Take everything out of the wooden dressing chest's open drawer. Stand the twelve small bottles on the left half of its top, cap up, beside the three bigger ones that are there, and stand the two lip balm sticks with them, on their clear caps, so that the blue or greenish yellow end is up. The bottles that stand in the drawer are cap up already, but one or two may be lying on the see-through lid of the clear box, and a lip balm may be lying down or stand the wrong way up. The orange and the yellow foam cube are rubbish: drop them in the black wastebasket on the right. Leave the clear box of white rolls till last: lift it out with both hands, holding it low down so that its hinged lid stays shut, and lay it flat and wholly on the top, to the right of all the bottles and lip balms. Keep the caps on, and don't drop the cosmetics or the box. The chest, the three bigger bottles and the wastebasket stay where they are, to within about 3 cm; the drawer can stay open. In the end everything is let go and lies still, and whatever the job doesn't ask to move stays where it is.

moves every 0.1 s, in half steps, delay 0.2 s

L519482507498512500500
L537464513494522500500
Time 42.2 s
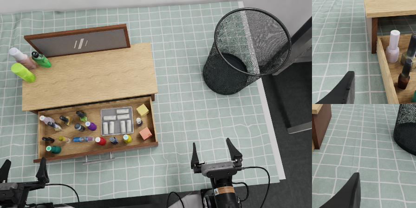C574 R544676268492533594599490513100 L399679255493534594600506505100

L584460528476546500492
L621466541458564501492
L655484552447572506475
L670496557447570510479
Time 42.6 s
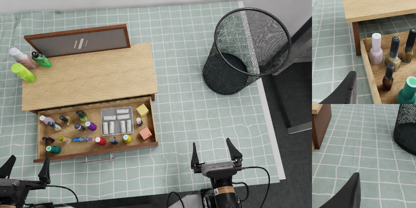C574 R544676268492533594599490513100 L409675258513547587598507482093

L674506559455558515470
L674512561463548515480
L674518561471538512470
L676522559475532510479
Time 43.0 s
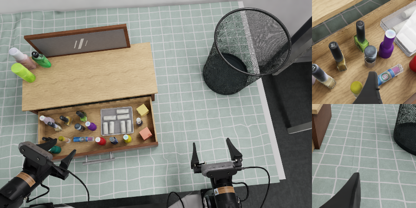C574 R544676268492533594599490513100 L437675267537571560584503445054

L674528559483526509486
L672530559487524507495
L646536553492518505500
L625542548494514506500
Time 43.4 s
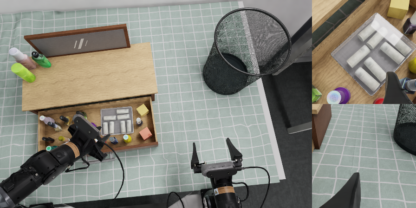C574 R544676268492533594599490513100 L466680278541579545572501431030

L584546534494506504500
L554548524
L525534512
L516516507
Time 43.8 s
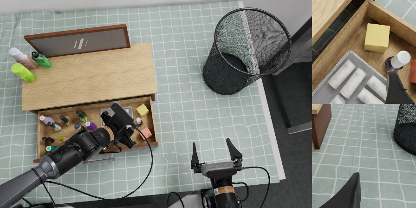C574 R544676268492533594599490513100 L482687285541582540568501427029

L512502505
L510498503
L508500503
L508500501
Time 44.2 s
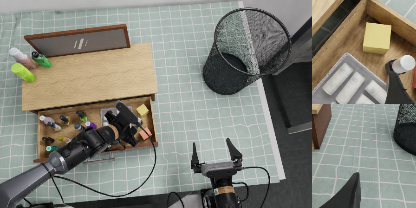C574 R544676268492533594599490513100 L483689285541582539568501427029

L508500501
L506500500
hold
hold
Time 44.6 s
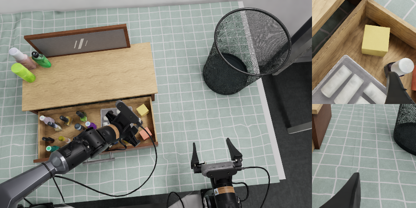C574 R544676268492533594599490513100 L484689286542582539568500427029

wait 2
L506512506
L511524515
L513530517
L513528517
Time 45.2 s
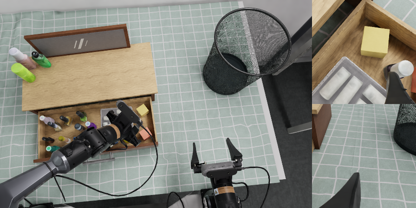C574 R544676268492533594599490513100 L485691286542582539568500427029

L509522515
L507516513502500498500
L501508510502500498470
L499502508500500498470
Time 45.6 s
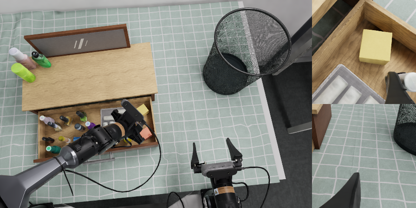C574 R544676268492533594599490513100 L487695288542582539568500427029

L496500506500500500484
L496500504500500500484
L484478493500498500484
L471458482
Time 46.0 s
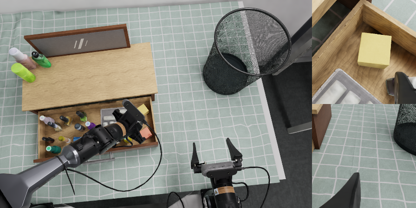C574 R544676268492533594599490513100 L488696288543581539568500426016

L449426480498494500490
L429404483498488502490
L402394517498474502490
L380394549498462502490
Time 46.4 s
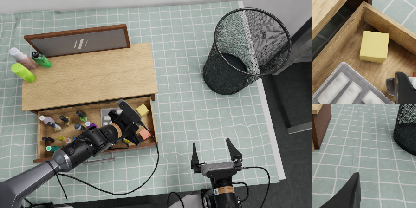C574 R544676268492533594599490513100 L483686286543581541569500428016

L365400582498450502490
L360406596500444500490
L358420604500438500490
L356432607498436500490
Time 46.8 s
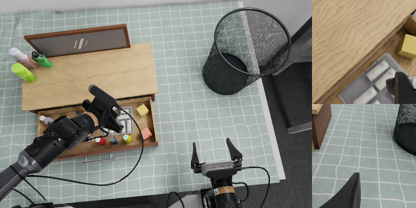C574 R544676268492533594599490513100 L464670298531581549585500447016

L355446613498436500490
L355464615496436502490
L355484615496440502490
L353496615496444502490
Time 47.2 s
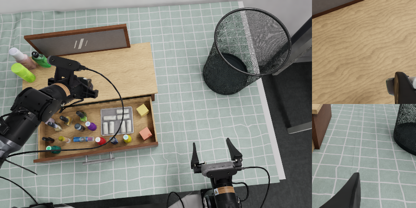C574 R544676268492533594599490513100 L442659318513580558598499480016

L370512601496456502490
L385524588496466502490
L428538551498478502490
L460546525498488502490
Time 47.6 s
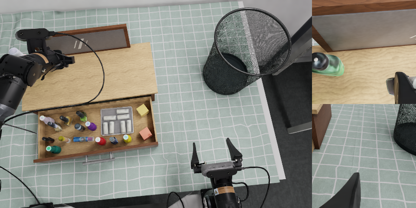C574 R544676268492533594599490513100 L421660338497581559600499506016

L481530507500494500490
L492514501
L494504500
L494500498
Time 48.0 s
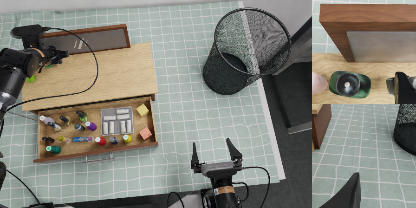C574 R544676268492533594599490513100 L416666341494582558599500511016

L494498498
L494500498
L496498498
L496498498
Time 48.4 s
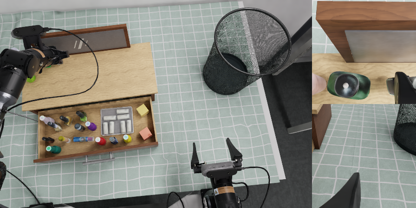C574 R544676268492533594599490513100 L416666341494581558599500511016

L496496500
L496496500
L498494500
L500494500
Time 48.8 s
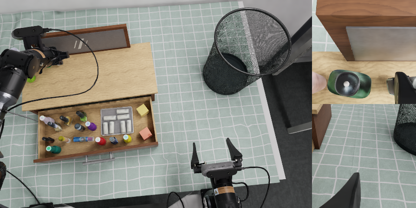C574 R544676268492533594599490513100 L416667341494582557599500512016

L500496500
hold
hold
hold
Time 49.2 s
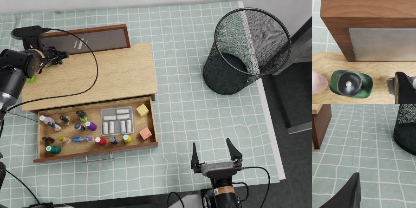C574 R544676268492533594599490513100 L416666341494582558599500512016

hold
R490478503493492491500 L500508500
R477456508485482481500 L498516500
R450446518470464466493 L498520500
R430450525459448453493 L498520500
R420468528454436444486 L498518500
R416484528454430440489 L498516500
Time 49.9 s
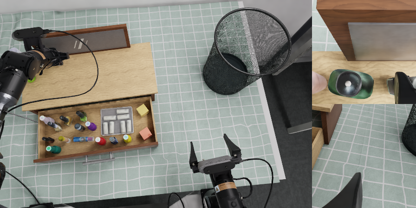C574 R537668270482548586593480530094 L416669340494581558599500511016

R416500526456424441485 L498510502500498500514
R414508524458422443490 L498506502500498500513
R414516522460418449485 L498504500500498500510
R414520522461416453489 L498506500
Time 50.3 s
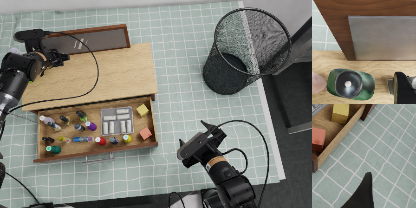C574 R523666275473575561563466570074 L415670341493581558599499512027

R414528522461412457484 L501486484498502500500
R412534519461408463489 L504468468
R410546517460406469492 L518452423496522502500
R408554517460406475500 L533446384492542503500
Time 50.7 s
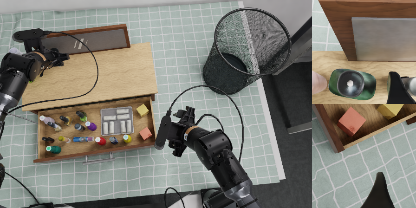C574 R510670281473592528515475596054 L415667340493580559599499513028

R419564510461416481500 L551474349490570505500
R429572505463428485500 L565502334487588507500
R454566493475454490500 L571540335487598507500
R473560488484476495500 L572562345490600505500
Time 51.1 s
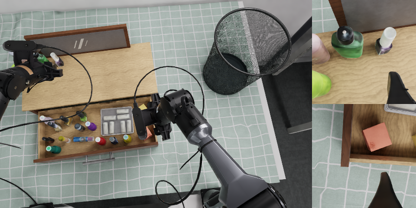C574 R496681285479598496467497594052 L421660318509582556598502482028

R487534487492490499500 L569588357492598503500
R492518493 L566604365494596504500
R496508494 L560610394496578502500
R496506494 L554606422496562500500
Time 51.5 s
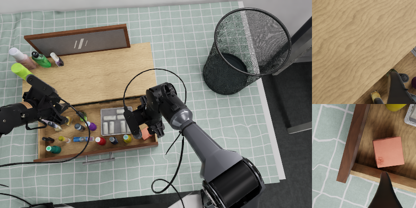C574 R493687284482598488457504590052 L431672292533586538574502433028

R498506494 L545584465498534498500
R498506494 L541568493498518498500
R498504496 L528544502498506498500
R498504498 L516526499
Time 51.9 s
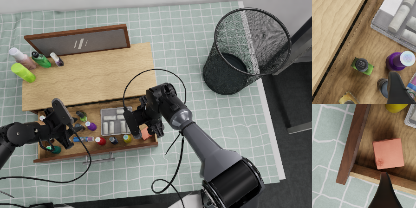C574 R492688284482598487457504590052 L437686283541586529554502416028

L510516495496504498500
L511514493494504498500
L509514493494502498500
L509514493492502497500
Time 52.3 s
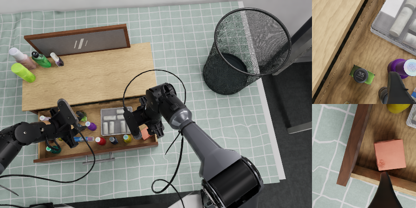C574 R492688283482598487457504590052 L438688284542586530554503416028

L507510492494502500500
L504506494
L504502494
L502500496
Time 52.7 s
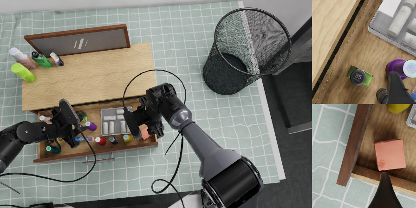C574 R492688283482598487457504590052 L439689284542586528554501416028

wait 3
R497524492494500494500 L508516505
R491548485489500489500 L517534509
R489564481485500485500 L519538511
R491566481485500483500 L517534513
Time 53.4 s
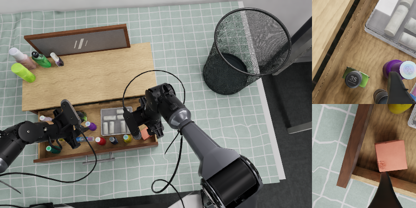C574 R491691282484597484456508589052 L440691283542587526553499415028

R497556486491502487500 L509518511502498498472
R499544492498502494500 L503506508502498498472
R500532498 L500500504502498500484
R500526498 L498500504502498500484
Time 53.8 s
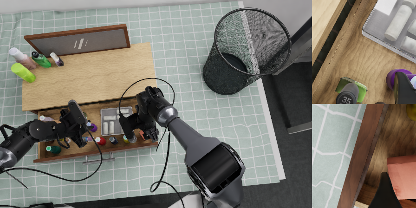C574 R490701279490597477456516588052 L443695284543587526553499415016

R500514500500500498460 L498476504502498500484
R502506500500500498460 L498452504
R502500500500500498463 L498406504
R500498500500502498465 L500370504
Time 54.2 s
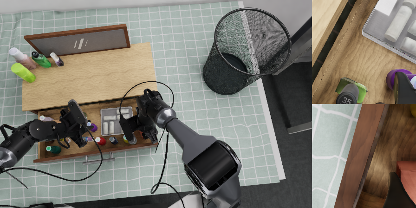C574 R490704279490597478457516589035 L442694285542587526554499416016

R502474500500502498465 L489356533504482500490
R502450500500500498465 L479358561502466500490
R512410507510502505490 L466376600502446500490
R521376514519506511490 L456390627502434498490
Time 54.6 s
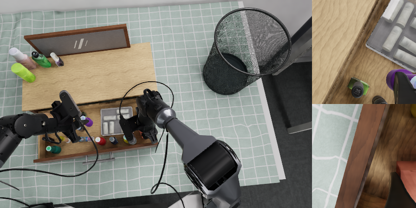C574 R489703279490597477457517589035 L442674289541587529559499419016

R548356532535514517490 L449422647500426498490
R571350547545522519490 L442442656500422498490
R592356559553528518490 L440466662500422500490
R603366564555532516490 L438480664502426500490
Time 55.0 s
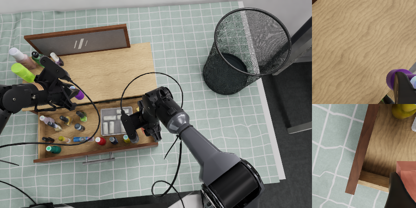C574 R494681283480598495462497592035 L437659312528586542584500445016

R611374571555534510490 L443504642502440500490
R615378577556534506490 L449522616502454500490
R620384581554536502490 L465532570502470500490
R624384586554536498490 L477534536504482500490
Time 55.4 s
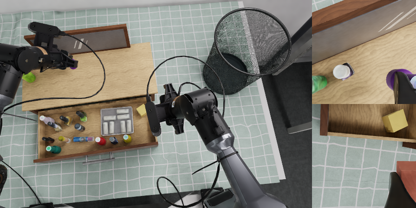C574 R511661293475593526481469593035 L430661337511587548597500477016

R630388590551536494490 L485516517506492498490
R634392590547536490490 L489498513508496499490
R639402593541536487490 L489486511508496499490
R643412593535536485490 L491484509508496501490
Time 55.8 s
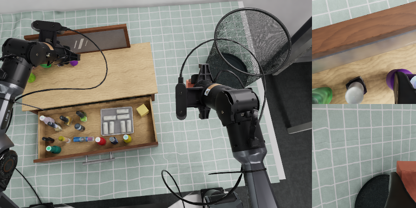C574 R531645307484583554499446584035 L428667340508588547599500483016

R647430595529534484490 L489484509506496500490
R649440596523534484490 L489484507506498500490
R636456586519528485490 L492486505
R621468575515524487490 L494486506
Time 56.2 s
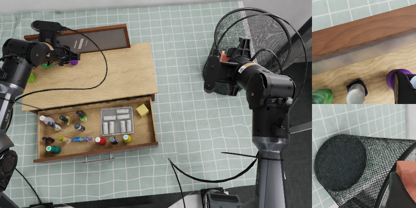C574 R554634323502574567509433574035 L428667341508587548599500484016

R590488555509516491490 L498488504
R565498539503512492490 L498490502
R539496521502506494490 L500490500
R523490510504504496490 L500492500
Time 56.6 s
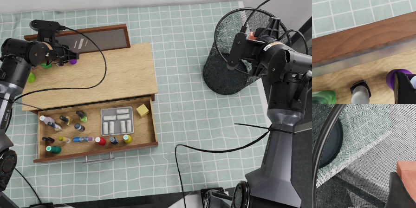C574 R569633333512572569514430570035 L427667341508587549599500484016

R514486503504504496490 L500494500
R512484503506502498490
R510484503506502498490
R510484503504502496490
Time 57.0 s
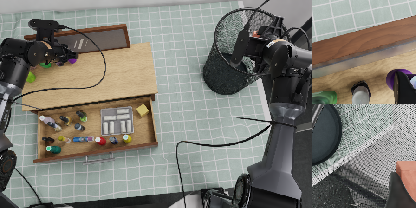C574 R571634334513572568514431571035 L427665342508586550599500484016

R506486502
R504490502
R502496500
hold
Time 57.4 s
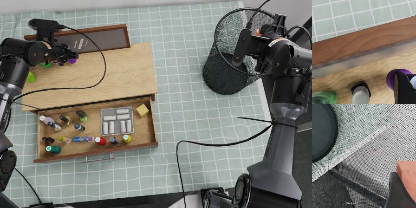C574 R572633334515571569513429569035 L427665342508586550599500484016

hold
hold
R500498500502500502528 L500510500
R500498502502500502528 L498518500
R500498502500500502523 L498524500
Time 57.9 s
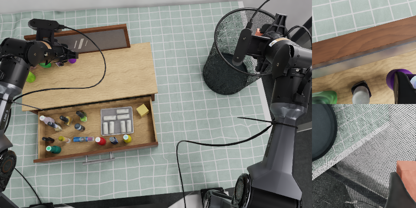C574 R572632334515570569513429569039 L427665342508586550599500484016

L498526500
R492482479499506510500 L498524500
R481468456499514518500 L498520500
R458472415501530540500 L500514498500500500516
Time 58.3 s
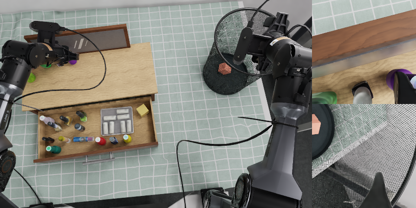C574 R573631334515570570514428568061 L427669342508586550599500484016

R437478383504544558500 L500508498500500500516
R427514372505552573500 L500504498500500500513
R425546376502556578500 L502506498
R428574388502558582500 L499492488
